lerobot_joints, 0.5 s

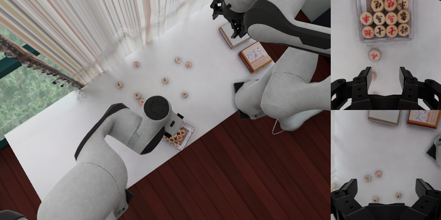R joints -35 -55 -16 -159 -13 106 59, 275 -338 313, 0 1 -100, -99 -14 0, 85. L joints 0 -7 0 -158 0 151 46, 150 23 118, 0 1 -100, -37 93 1, 42. Camera 69 54 1061, 10 -8 -99, -56 -83 1
{"right_j1.pos": -34.8, "right_j2.pos": -54.6, "right_j3.pos": -16.5, "right_j4.pos": -159.5, "right_j5.pos": -13.3, "right_j6.pos": 105.6, "right_j7.pos": 59.2, "right_grip.pos": 100, "left_j1.pos": -0.2, "left_j2.pos": -6.9, "left_j3.pos": 0.0, "left_j4.pos": -157.7, "left_j5.pos": 0.0, "left_j6.pos": 150.6, "left_j7.pos": 45.9, "left_grip.pos": 49}

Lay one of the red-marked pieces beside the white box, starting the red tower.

{"right_j1.pos": -45.7, "right_j2.pos": -56.9, "right_j3.pos": -20.9, "right_j4.pos": -159.7, "right_j5.pos": -17.8, "right_j6.pos": 103.9, "right_j7.pos": 63.2, "right_grip.pos": 100, "left_j1.pos": -1.0, "left_j2.pos": 11.6, "left_j3.pos": 0.0, "left_j4.pos": -152.4, "left_j5.pos": 0.6, "left_j6.pos": 164.0, "left_j7.pos": 45.7, "left_grip.pos": 49}
